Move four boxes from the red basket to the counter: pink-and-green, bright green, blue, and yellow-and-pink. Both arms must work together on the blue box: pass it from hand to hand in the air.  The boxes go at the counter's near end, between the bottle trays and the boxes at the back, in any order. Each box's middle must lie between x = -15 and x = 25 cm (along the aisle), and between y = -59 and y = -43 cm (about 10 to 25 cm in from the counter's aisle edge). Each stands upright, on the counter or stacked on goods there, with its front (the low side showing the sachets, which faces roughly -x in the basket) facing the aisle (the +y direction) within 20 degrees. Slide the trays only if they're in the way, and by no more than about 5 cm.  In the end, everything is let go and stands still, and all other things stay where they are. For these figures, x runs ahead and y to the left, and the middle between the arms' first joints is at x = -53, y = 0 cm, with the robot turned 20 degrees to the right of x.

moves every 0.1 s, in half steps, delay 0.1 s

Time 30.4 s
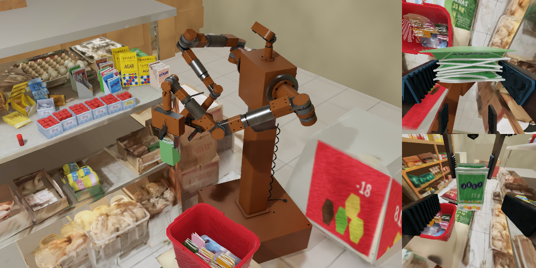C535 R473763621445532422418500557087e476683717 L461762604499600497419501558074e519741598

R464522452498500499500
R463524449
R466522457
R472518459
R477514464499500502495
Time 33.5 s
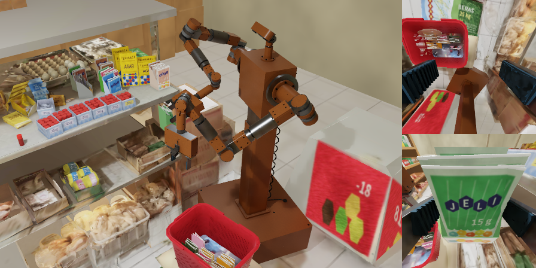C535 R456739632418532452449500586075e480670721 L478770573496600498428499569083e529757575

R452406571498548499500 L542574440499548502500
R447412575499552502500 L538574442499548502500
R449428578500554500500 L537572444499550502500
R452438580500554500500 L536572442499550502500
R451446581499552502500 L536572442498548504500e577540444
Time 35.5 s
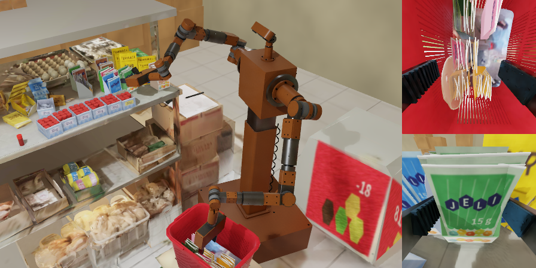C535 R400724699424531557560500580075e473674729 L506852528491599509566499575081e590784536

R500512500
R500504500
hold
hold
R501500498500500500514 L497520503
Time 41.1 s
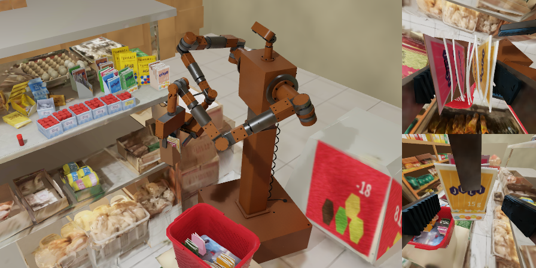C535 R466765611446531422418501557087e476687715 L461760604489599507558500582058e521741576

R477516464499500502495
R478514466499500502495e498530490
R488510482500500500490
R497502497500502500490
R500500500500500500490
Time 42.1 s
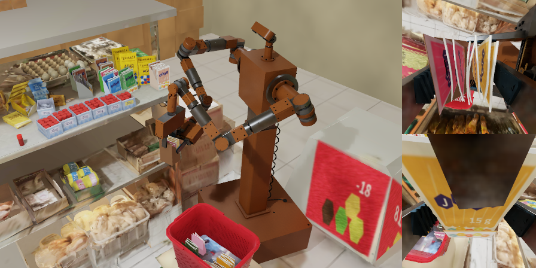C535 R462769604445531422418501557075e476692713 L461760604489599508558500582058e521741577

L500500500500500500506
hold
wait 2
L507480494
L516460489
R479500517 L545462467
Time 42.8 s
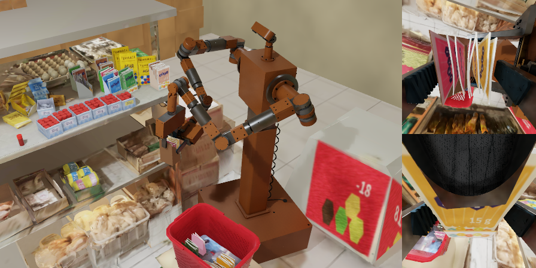C535 R462769604446531422418501558075e476692713 L462759604490599508558499582069e521740576

R456500535 L571472448
R440476561500510500500 L575494434e524544471
R432452581500518500500 L574514425e530554465
R460416576500530500500 L565532426
R488388567500542500500 L556538426
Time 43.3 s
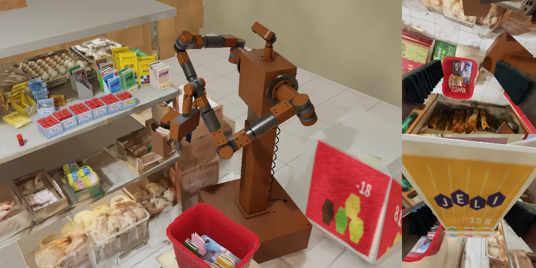C535 R449763619437532429425500566075e472684722 L480754588489599508558500582069e526747569

R506376557499542502500e537422501 L541530446
R503378558499540502500e535430504 L527520464
R499386563500544500500 L512510481
R490386568499550502500 L504504495e509498480
R480404570499552502500 Le506494481
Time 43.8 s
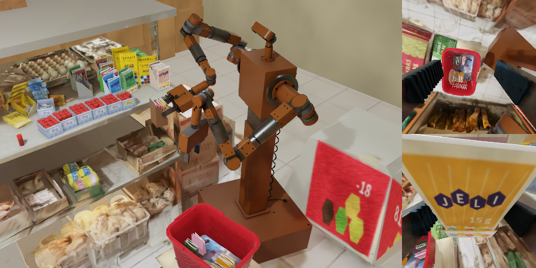C535 R448733637414532461459500591075e482665723 L488760578490599508558499582069e533754561

R476414570499552502500
R470430570500552500500
R465438570500552500500
R460448572499554502500
R457452573497554501500
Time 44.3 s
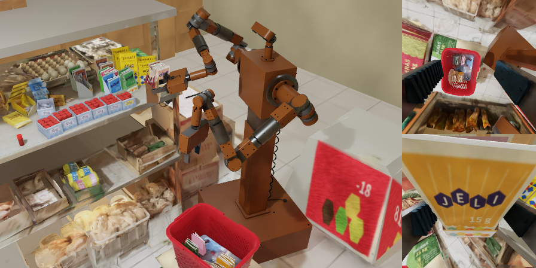C535 R440713657405531508508500600075e490658720 L489761577490599508557499582069e533754559

R450462581500552500500 Le505494485
R440468587500554500500 Le505492483
R425484592500548500500
R416500592500542500500
R434530571500530500500
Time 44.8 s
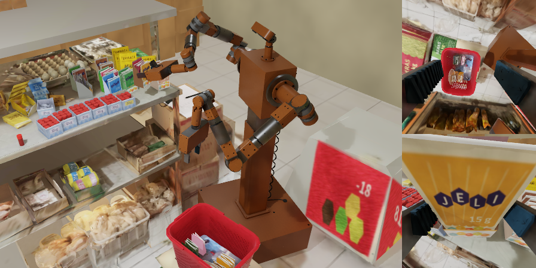C535 R424704679419531549552501585075e489662717 L489761577490599508557499582069e534753557

R454554550500520500500
R476572525500510500500
R493582506
R500568500
R502548501 Le503494488
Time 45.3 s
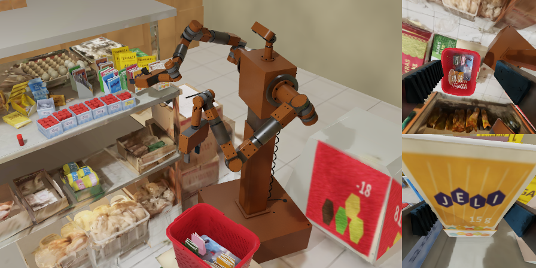C535 R415720688426531560563500578075e481672717 L489761577490599508557499582069e534753556

R500530500 Le503494488
R499522502
R500512500
hold
hold
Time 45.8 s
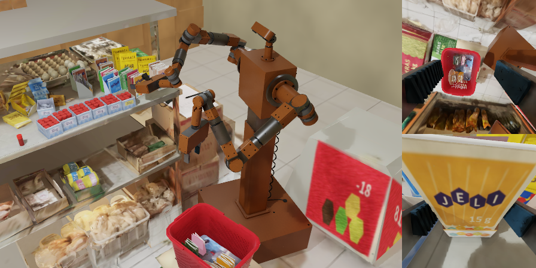C535 R415726688426531560563500578075e480676716 L489761577490599508557499582069e535752555

hold
hold
R500500500498500499514 L500500500500500500519
R500500500498500499513 L500500500500500500519
R499500502500500500508 L500500500500500500510
hold
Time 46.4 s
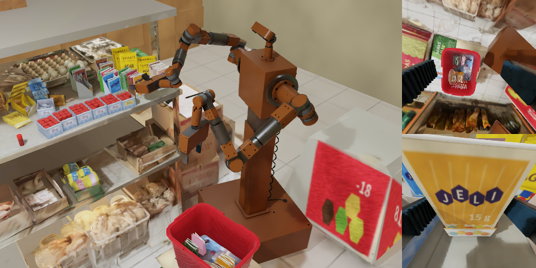C535 R415726688426530560563501578087e480676716 L489761578490599508557499582088e535752555

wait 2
R520492485
R537484470
R550470456
R557458450
R559440449
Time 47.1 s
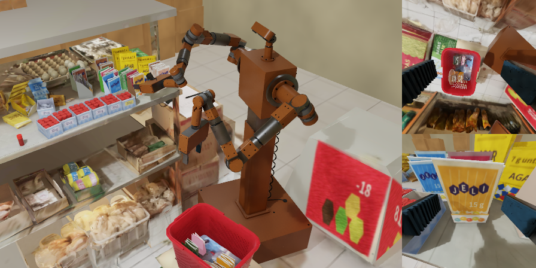C535 R423722682426531560563501577087e485675711 L489760577490599508557499582088e535752555

R558426451
R542442464
R528458475
R514480489
R504494495
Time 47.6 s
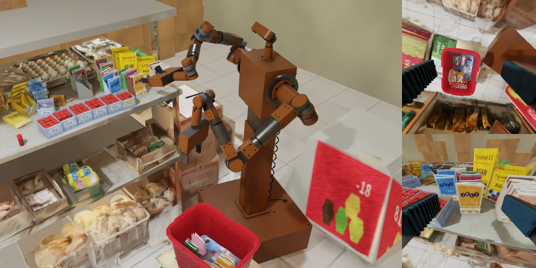C535 R434708672426530560563501578087e495670704 L489760577490599508557499582088e535752555

hold
hold
hold
hold
hold
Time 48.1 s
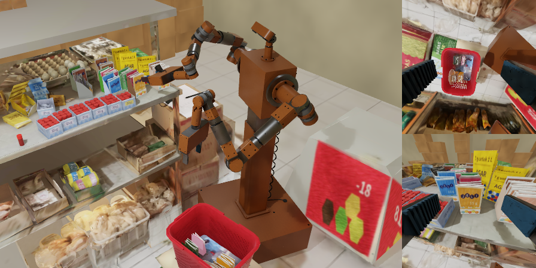C535 R434707672426530560563502578087e496669704 L489760577490599508557499582088e535752555

hold
hold
hold
hold
hold
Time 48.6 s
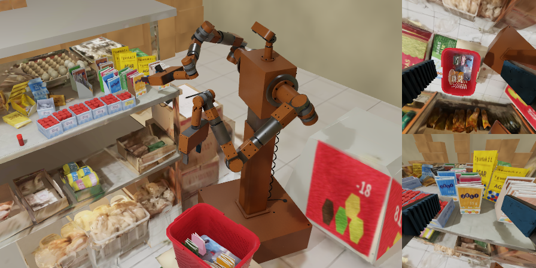C535 R434707672426530560563501578087e496669704 L489760577490599508557499582088e535752555

hold
hold
hold
hold
hold
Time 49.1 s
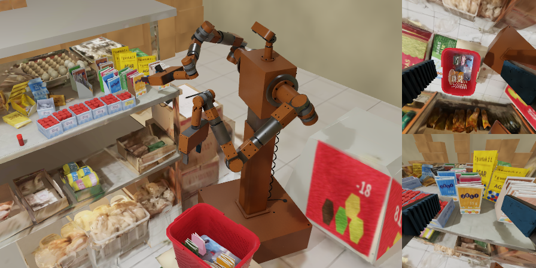C535 R434707672426530560563501578087e496669704 L489760577490599508557499582088e535752555

done
